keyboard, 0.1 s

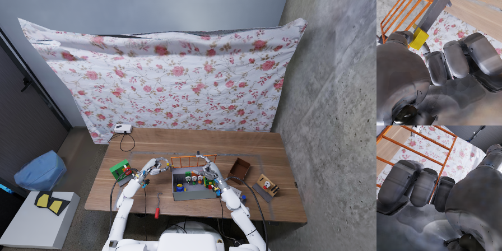R 28 999 553, -99 1 17, -17 -13 -98, 94, tips -65 -110 234, -63 -221 232, -22 -137 133, -3 -139 130, 16 -145 125. L -145 1099 615, 94 34 6, -6 0 100, 16, tips -71 150 219, -72 175 219, -35 144 124, -15 144 123, 4 153 118. Camera 1332, -1 76 65, 100 2 0

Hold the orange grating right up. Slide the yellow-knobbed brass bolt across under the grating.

L> x5
